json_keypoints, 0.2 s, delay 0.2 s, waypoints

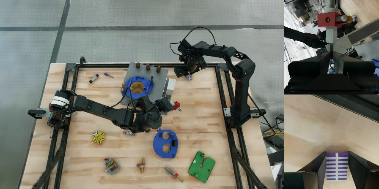R 305 -249 13, 0 0 -100, 36 -93 0, 27. L 49 -79 217, 74 -62 -25, 9 46 -88, 6. Camera -310 19 1023, 43 1 -90, 0 -100 -1
{"right": {"points": [305.1, -249.2, 132.7, 296.3, -227.0, 12.7, 313.4, -271.3, 12.7]}, "left": {"points": [-40.8, -4.7, 247.6, 49.7, -72.8, 205.9, 47.5, -84.8, 228.7]}}

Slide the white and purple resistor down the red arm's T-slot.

{"right": {"points": [305.1, -248.8, 137.2, 300.6, -239.6, 17.2, 307.9, -258.6, 17.2]}, "left": {"points": [-40.5, -4.8, 248.1, 49.7, -74.4, 209.1, 47.8, -83.8, 226.7]}}
